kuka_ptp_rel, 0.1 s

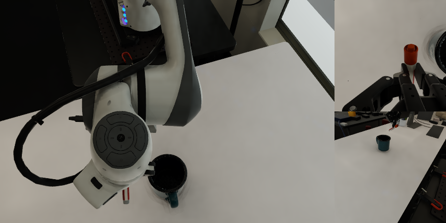R joints -16 34 -4 -93 -6 116 4, 588 -232 164, -22 -4 -97, 36 93 -12, 17. Camera 832 -216 825, -47 18 -86, 35 94 0

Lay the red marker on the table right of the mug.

PTP_REL {A1 0.10, A2 0.77, A3 -1.85, A4 -2.61, A5 -0.33, A6 7.78, A7 4.49}
GRIP(0.0)
